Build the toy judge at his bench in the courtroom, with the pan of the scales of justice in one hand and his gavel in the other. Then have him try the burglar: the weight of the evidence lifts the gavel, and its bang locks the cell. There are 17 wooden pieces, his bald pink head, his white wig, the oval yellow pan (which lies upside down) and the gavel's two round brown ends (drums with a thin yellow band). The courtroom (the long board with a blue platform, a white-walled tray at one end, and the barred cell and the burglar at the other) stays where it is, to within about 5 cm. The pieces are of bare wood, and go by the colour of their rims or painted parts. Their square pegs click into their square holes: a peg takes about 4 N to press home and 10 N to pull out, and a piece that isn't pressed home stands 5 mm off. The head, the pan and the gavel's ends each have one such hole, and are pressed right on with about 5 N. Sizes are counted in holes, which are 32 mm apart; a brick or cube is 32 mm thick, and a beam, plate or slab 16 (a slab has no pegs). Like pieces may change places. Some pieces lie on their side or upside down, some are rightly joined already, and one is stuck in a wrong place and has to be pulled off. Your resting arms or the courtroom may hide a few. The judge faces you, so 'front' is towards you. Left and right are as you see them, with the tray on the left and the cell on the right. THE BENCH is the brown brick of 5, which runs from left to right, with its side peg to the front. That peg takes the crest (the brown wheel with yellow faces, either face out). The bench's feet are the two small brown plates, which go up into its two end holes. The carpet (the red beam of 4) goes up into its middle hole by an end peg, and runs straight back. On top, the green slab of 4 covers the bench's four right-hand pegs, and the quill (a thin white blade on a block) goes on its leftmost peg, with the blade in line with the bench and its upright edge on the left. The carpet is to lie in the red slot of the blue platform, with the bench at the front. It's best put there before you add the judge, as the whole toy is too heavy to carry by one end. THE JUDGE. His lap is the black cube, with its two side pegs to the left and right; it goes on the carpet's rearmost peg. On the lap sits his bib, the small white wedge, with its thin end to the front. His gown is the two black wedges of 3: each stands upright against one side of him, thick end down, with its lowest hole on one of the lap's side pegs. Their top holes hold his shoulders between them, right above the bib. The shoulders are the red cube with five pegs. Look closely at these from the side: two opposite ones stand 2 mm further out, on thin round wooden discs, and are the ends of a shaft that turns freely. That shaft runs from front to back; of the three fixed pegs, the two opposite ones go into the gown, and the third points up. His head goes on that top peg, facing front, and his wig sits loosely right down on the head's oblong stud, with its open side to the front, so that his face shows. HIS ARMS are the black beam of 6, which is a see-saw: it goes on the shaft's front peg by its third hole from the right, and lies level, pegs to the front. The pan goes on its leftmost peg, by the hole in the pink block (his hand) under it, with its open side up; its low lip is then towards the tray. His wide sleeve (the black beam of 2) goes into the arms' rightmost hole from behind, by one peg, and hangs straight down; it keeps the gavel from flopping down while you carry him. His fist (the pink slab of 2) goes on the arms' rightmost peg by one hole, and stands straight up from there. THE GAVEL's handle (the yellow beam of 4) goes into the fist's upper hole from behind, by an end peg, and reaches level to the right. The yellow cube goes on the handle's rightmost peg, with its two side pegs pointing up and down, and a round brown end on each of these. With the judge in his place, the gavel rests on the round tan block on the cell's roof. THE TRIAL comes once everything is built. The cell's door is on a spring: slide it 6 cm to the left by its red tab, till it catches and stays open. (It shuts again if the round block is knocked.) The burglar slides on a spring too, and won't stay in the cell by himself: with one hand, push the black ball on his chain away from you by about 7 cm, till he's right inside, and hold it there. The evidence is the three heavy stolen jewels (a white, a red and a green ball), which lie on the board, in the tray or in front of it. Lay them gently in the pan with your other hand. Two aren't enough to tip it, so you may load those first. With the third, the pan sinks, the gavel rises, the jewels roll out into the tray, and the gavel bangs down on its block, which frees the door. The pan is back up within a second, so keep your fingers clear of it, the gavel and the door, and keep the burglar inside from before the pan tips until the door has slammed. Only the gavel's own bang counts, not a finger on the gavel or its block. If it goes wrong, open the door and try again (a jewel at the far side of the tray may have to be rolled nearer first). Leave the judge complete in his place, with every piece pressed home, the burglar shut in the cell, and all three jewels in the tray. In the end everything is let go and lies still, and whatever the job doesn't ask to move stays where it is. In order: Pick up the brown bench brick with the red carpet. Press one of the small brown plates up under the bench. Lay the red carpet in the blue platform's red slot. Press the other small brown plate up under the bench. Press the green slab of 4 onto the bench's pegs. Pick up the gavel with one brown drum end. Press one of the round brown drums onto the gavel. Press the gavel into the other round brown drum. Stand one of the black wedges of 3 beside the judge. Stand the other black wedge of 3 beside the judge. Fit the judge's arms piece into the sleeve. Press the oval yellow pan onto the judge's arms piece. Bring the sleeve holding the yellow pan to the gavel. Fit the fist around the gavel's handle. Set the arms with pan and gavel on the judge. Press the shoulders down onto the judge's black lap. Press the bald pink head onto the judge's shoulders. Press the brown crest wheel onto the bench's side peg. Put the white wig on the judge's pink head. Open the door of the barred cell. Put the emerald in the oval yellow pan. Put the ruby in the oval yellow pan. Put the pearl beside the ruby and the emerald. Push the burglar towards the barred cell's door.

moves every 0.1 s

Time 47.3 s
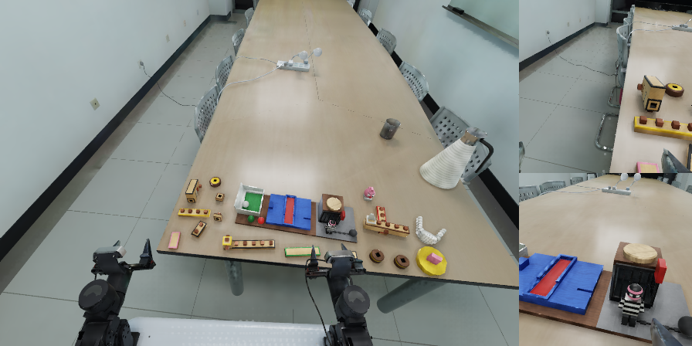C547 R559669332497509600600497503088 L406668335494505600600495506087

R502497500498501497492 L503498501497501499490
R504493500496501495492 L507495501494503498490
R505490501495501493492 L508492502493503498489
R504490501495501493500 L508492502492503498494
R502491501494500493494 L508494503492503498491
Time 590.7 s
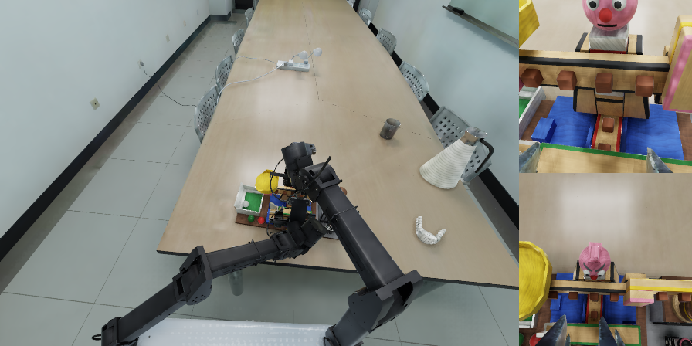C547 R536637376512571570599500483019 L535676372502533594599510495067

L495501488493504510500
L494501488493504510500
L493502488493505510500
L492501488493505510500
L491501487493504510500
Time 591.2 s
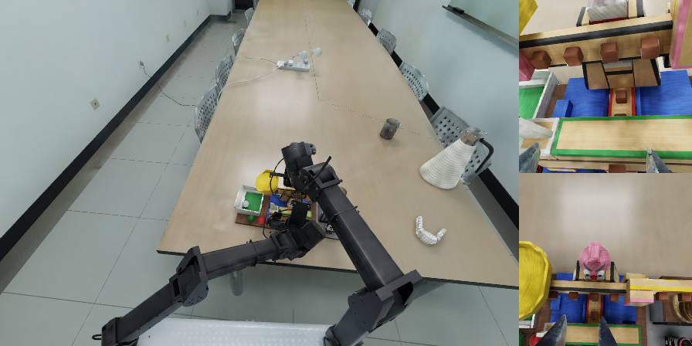C547 R536637376512571570599500483019 L531677367500542591596525488067

L490502486493504511500
L489503485492505512500
L485502483491505514500
L481502481490505515500
L476501478488505517500
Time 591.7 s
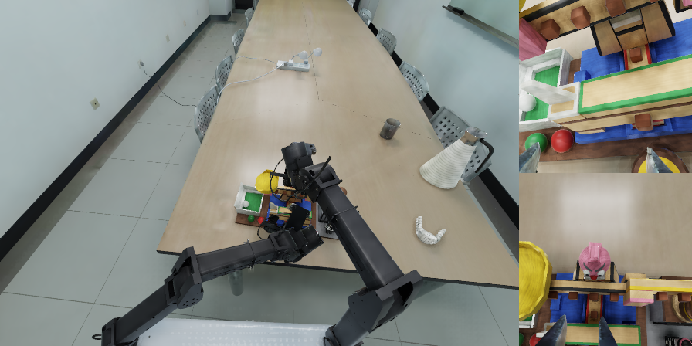C547 R536637376512571570599500483019 L524679360496553585588543478067

L473500477487506518500
L468495478487505517500
L465491480487504514500
L470491485489503511500
L470489488489501507500
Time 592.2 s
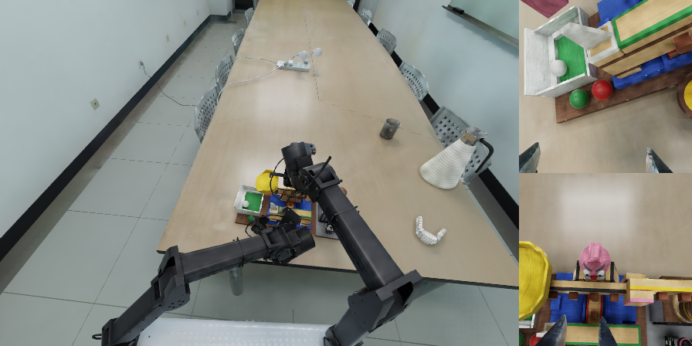C547 R536637376512571570599500483019 L512675351488566574575555464067

L467488489488500505500
L462484490488499504500
L474488493492500503500
R499502500499499498516 L475488493492499500500
R498505499498497496516 L470487493491498497500
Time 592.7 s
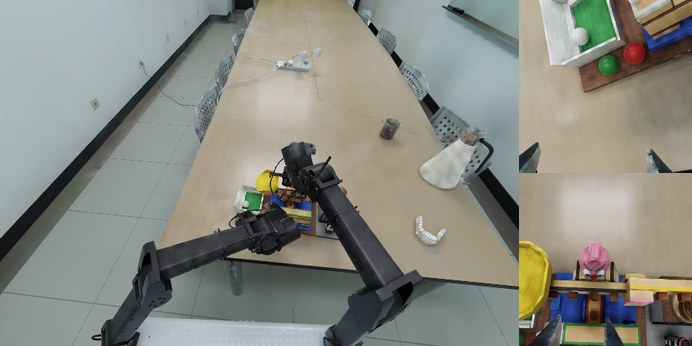C547 R536637376512571570599499483030 L498669348484575565574552458067

R498507499497495495509 L465481492490498495500
R499507499497496495500 L475485496493498496500
R498511498496494494511 L477487496494498494500
R496515497495492491511 L473486495493497490500
R496515497494491491506 L471480496494496487500
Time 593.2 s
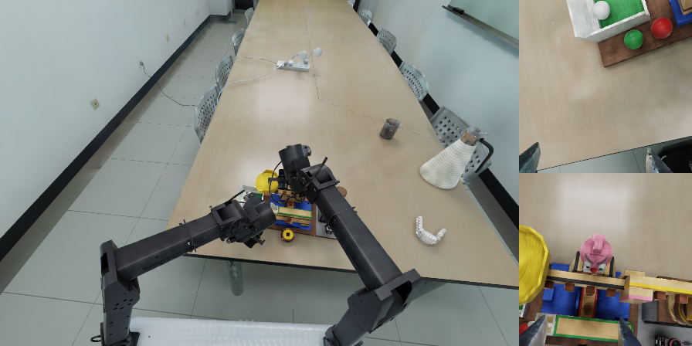C547 R535639375513572568599491492045 L485660346491582557582539457067

R496515497494490490512 L471478501496496486500
R496517497493489489511 L472482500496496486500
R495517497493489489506 L477484500496497486500
R496517496493489489509 L476481503498497486500
R497517495493489489509 L475481505499498486500
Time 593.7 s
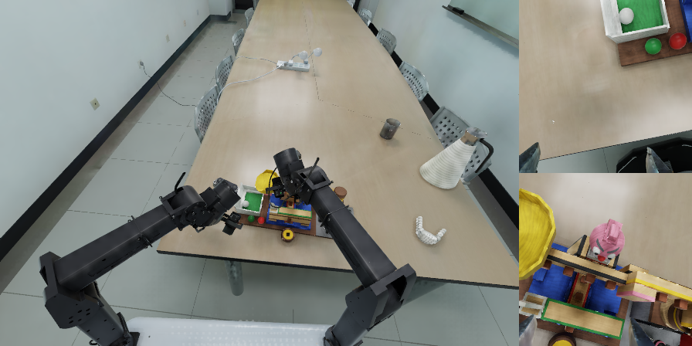C547 R533644373513576564597476508061 L471650348505584554591518464067

R497516495493489490505 L475480506500498486500
R497516496494489490500 L476478508502499487500
R497516496494489490500 L478478510504499488500
R496515496494489491500 L477477511505499488500
R498511497495493493500 L485484508503500491500
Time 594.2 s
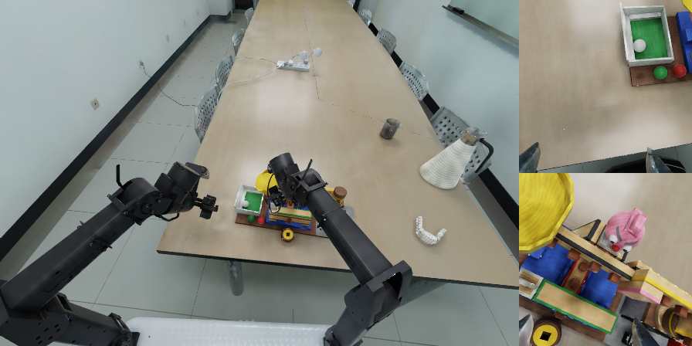C547 R532649371514579560590465525063 L458639353517579559595502470067

R498512496495492493500 L486483508504500493500
R498514496494491492500 L482481510505500493500
R497515495494490491500 L477475513508499492500
R498512496495492493500 L485481509506500494500
R498512496495492493500 L486482508506501495500
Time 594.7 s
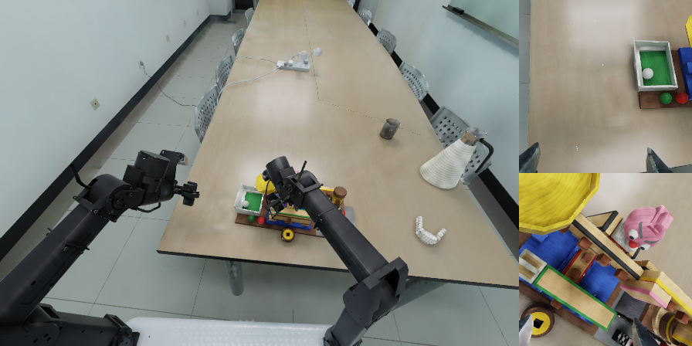C547 R530653369515581557583458538063 L448630358521571567596496473067

R498513495494491492500 L482479510507501496500
R498515494493489491500 L477472512510500495500
R499513495494492493500 L486478508508500496500
R499513496494492493500 L486480506508501497500
R498514495494490492500 L481477507509500498500
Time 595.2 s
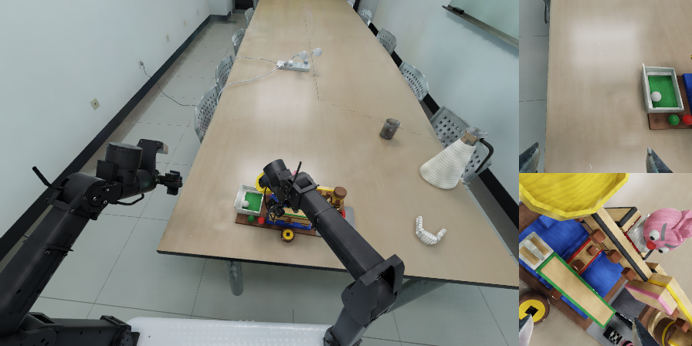C547 R530656367516583553573453551063 L438621362522562575597495476067

R498515493493489491500 L475472509511499498500
R499512495495492494500 L484479506508500499500
R499512495495492494500 L483481502508501500500
R498513494494490493500 L478480500510501501500
R497513494493488492500 L471476499512499501500
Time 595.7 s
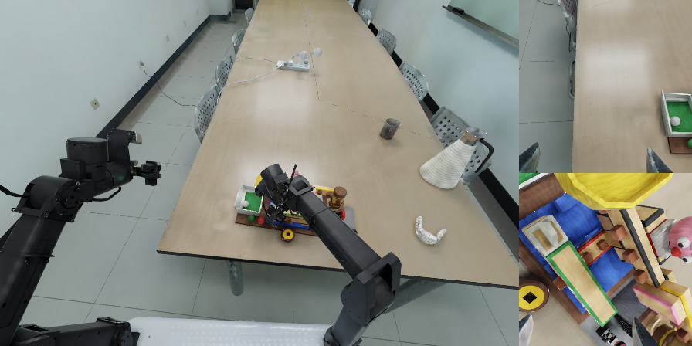C547 R529660365517585550560451563063 L425611364518551584598499480067

R499511495494492494500 L482483499509501501500
R499513494494491493500 L487502492504501502500
R498515492493488491500 L486518485501502503500
R498515492493488491500 L486518484501501503500
R499514493493489492500 L497521487499503501500
